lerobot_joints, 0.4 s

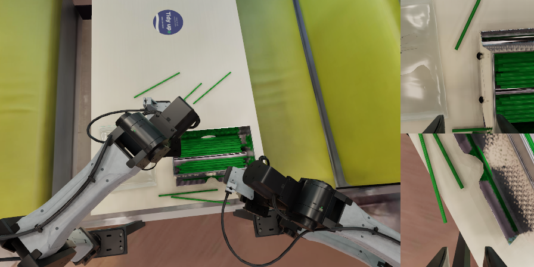R joints 53 53 54 -69 -4 -9, 107 -146 161, 16 34 -93, 90 -44 -1, 23. L joints -50 102 104 -83 -11 -47, 250 57 208, 25 -1 -97, -5 -100 0, 32. Camera 89 4 833, 27 -8 -96, -11 -99 5
{"right_j1.pos": 53.4, "right_j2.pos": 53.4, "right_j3.pos": 53.6, "right_j4.pos": -68.6, "right_j5.pos": -4.3, "right_j6.pos": -9.4, "right_grip.pos": 23, "left_j1.pos": -50.4, "left_j2.pos": 101.6, "left_j3.pos": 104.3, "left_j4.pos": -83.1, "left_j5.pos": -10.7, "left_j6.pos": -46.5, "left_grip.pos": 32}

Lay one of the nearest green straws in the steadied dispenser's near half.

{"right_j1.pos": 65.5, "right_j2.pos": 65.0, "right_j3.pos": 39.3, "right_j4.pos": -40.5, "right_j5.pos": -4.6, "right_j6.pos": -10.6, "right_grip.pos": 22, "left_j1.pos": -52.1, "left_j2.pos": 105.3, "left_j3.pos": 106.0, "left_j4.pos": -81.5, "left_j5.pos": -12.9, "left_j6.pos": -51.4, "left_grip.pos": 31}
